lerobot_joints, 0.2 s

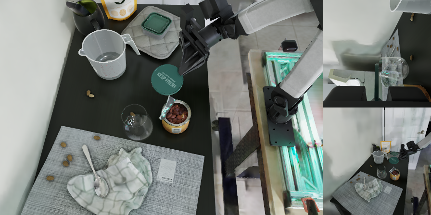R joints -43 92 38 7 -79 34, 300 -48 150, 77 62 -14, -1 -21 -98, 5. Camera 325 349 703, 4 -46 -89, -100 -8 0
{"j1.pos": -43.4, "j2.pos": 91.8, "j3.pos": 37.9, "j4.pos": 6.5, "j5.pos": -78.5, "j6.pos": 34.3, "grip.pos": 7}

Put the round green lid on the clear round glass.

{"j1.pos": -36.9, "j2.pos": 93.9, "j3.pos": 35.5, "j4.pos": 27.4, "j5.pos": -78.1, "j6.pos": 57.3, "grip.pos": 1}
